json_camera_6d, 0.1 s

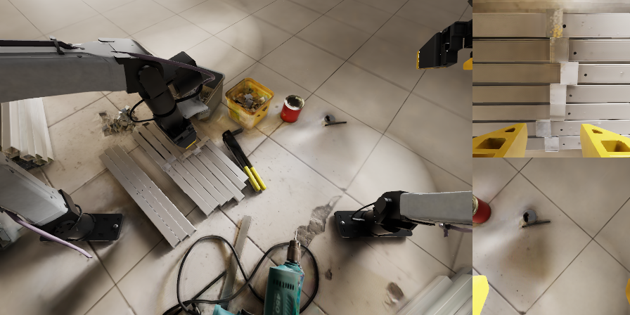R 434 -194 380, 0 -2 100, 100 1 0, 94. L -154 -58 535, 6 41 91, 70 64 -33, 36. Camera 552, 2 -47 -88
{"right": {"position": [0.434, -0.194, 0.380], "rotation": [0.014, -1.000, -0.019, 1.000, 0.014, 0.002], "gripper": 0.094}, "left": {"position": [-0.154, -0.058, 0.535], "rotation": [0.715, -0.652, 0.252, 0.697, 0.636, -0.331], "gripper": 0.036}}

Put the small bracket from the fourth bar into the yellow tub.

{"right": {"position": [0.434, -0.194, 0.380], "rotation": [0.014, -1.000, -0.019, 1.000, 0.014, 0.002], "gripper": 0.094}, "left": {"position": [-0.185, -0.028, 0.528], "rotation": [0.699, -0.645, 0.310, 0.715, 0.621, -0.321], "gripper": 0.036}}
